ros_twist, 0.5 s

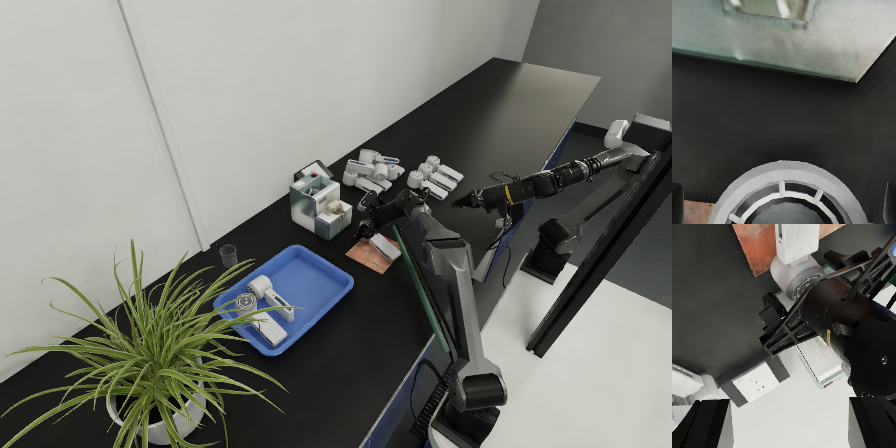R 253 -137 209, 79 25 -56, 4 89 46, 34. L 506 -47 45, 65 4 -75, 13 -99 7, 75. Camera 0 741 842, 48 -60 -64, -78 -62 0

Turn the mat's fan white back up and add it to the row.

right_twist: {linear: {x: 0.000, y: 0.000, z: 0.000}, angular: {x: 0.00, y: 0.00, z: 0.00}}
right_gripper: {position: 0.035}
left_twist: {linear: {x: 0.000, y: 0.001, z: -0.002}, angular: {x: 0.00, y: 0.00, z: 0.00}}
left_gripper: {position: 0.075}
